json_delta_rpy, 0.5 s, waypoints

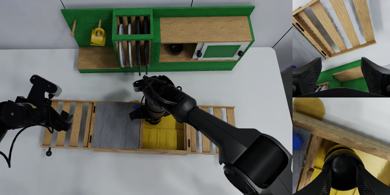R 344 -39 72, 4 2 -100, 26 -97 0, 30. L 340 247 161, 32 -19 -93, 51 86 0, 70. Camera 137 -3 799, 35 -1 -94, -5 -100 0

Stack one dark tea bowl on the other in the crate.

{"right": {"position": {"x": 0.1, "y": 2.9, "z": 7.0}, "rotation": {"roll": 0.1, "pitch": 0.0, "yaw": -0.3}, "grip": 0.36}, "left": {"position": {"x": 0.0, "y": -0.3, "z": -0.2}, "rotation": {"roll": -0.1, "pitch": 0.1, "yaw": 0.1}}}
